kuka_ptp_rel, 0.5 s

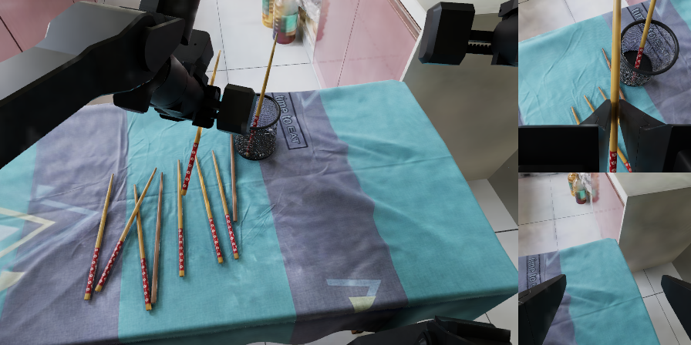R joints -20 69 75 -45 0 -1, 329 -350 287, 72 -26 -64, -33 -94 2, 86. L joints -28 103 90 -45 0 -1, 402 14 167, 46 -25 -85, -47 -88 0, 5. Camera 14 8 550, 56 -13 -82, -20 -98 1

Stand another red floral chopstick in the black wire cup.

R: GRIP(86.0)
L: PTP_REL {A1 -4.22, A2 8.11, A3 7.52, A4 23.93, A5 -0.15, A6 0.32}
L: GRIP(0.0)
